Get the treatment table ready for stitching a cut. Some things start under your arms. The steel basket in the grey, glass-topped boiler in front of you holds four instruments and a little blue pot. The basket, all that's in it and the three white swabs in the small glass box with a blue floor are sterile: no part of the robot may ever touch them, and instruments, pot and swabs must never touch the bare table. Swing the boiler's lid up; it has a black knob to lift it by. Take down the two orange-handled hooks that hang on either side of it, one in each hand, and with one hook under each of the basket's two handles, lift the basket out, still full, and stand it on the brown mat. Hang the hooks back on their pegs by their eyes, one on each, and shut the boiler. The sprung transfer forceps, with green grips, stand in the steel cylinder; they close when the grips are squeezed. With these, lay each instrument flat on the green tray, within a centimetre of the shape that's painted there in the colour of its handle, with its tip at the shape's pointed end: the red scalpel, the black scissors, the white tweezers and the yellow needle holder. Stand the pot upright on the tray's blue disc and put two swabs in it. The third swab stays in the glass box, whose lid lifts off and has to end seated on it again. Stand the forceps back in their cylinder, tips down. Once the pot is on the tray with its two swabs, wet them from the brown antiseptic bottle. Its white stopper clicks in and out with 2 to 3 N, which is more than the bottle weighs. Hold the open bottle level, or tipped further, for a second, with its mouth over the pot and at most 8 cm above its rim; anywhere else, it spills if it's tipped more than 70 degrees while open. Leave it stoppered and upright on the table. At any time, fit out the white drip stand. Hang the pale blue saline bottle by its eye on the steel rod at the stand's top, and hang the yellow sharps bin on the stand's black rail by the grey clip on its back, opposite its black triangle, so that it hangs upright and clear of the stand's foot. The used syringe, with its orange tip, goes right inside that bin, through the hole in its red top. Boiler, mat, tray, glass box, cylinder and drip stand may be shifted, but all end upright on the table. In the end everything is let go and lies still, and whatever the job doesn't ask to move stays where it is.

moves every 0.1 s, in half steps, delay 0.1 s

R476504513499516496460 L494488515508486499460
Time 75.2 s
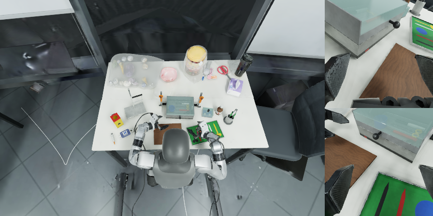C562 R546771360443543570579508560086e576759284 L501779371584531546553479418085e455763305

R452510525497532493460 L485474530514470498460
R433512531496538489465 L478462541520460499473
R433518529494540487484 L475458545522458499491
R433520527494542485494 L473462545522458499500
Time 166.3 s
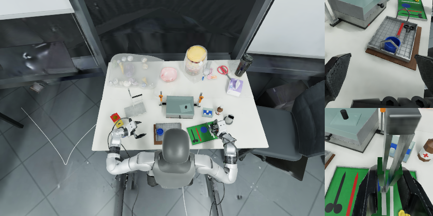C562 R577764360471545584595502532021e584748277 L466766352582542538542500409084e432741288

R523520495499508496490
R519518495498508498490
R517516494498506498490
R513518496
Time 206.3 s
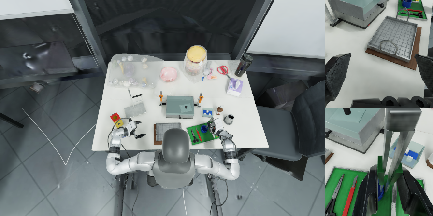C562 R573768365465546582592500539021e588744282 L466766352582542538542500409084e432741288

hold
hold
R500500500500500500509
hold
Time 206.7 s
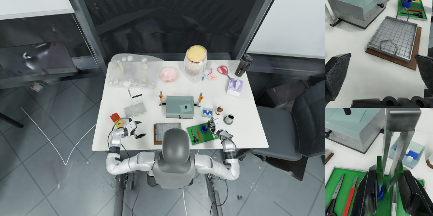C562 R573768365465546582592500539023e588744282 L466766352582542538542500409084e432741288

hold
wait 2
R500476500
R500450500
R503442523500510502500
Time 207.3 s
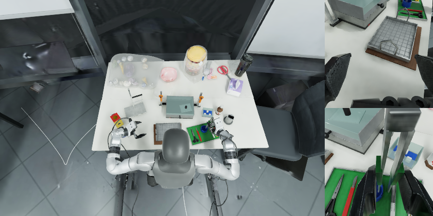C562 R573766365466546582592499539025e588743283 L466766352582542538542500409084e432741288

R507448546500522502509
R513468565500532502500
R518490569496536501500
R515508549493526503500
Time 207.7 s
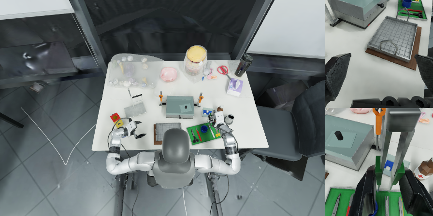C562 R574755374477543587596498527026e589742290 L466766352582542538542500409084e432741288

R517510549492528503500
R518506557494532501500
R511502550496526501500
R514506544494522499500
